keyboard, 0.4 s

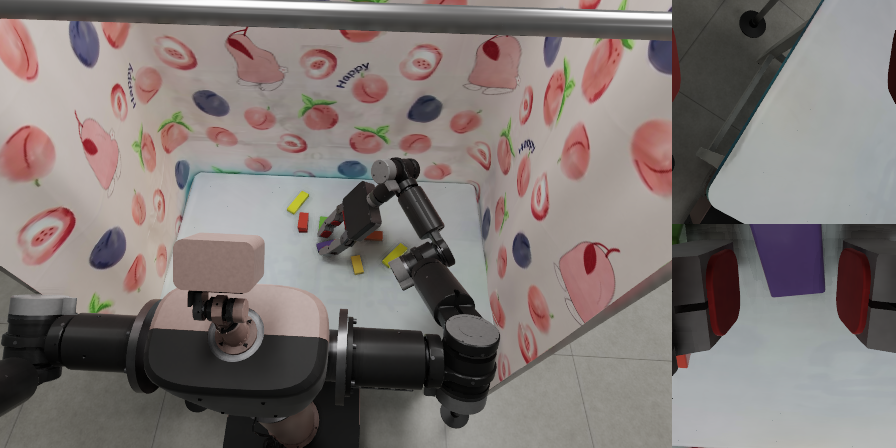R -41 1207 677, -54 84 -5, 9 0 -100, 51. L -626 869 508, 8 82 57, 83 -38 42, 105. Camera 1231, 0 85 53, 100 0 0

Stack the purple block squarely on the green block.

R> a3 f1 w1 x1
